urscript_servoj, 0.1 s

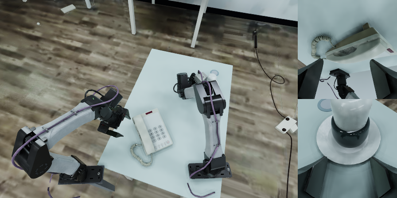R joints 10 133 74 18 67 38, 500 -366 18, 46 -85 -26, -88 -48 0, 80. L joints -37 82 60 -57 5 -104, 199 98 122, 10 -19 -98, 91 -38 17, 87. Camera -144 -31 905, 54 0 -84, -3 -100 -2
servoj([0.1827, 2.3207, 1.2890, 0.3185, 1.1676, 0.6688]) # right
rq_move(20) # right
servoj([-0.6471, 1.4286, 1.0538, -1.0017, 0.0890, -1.8176]) # left
rq_move(0) # left

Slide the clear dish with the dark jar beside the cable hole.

servoj([0.1748, 2.2483, 1.2286, 0.2215, 1.0867, 0.6935]) # right
rq_move(22) # right
servoj([-0.6545, 1.4560, 1.0641, -1.0728, 0.0753, -1.8305]) # left
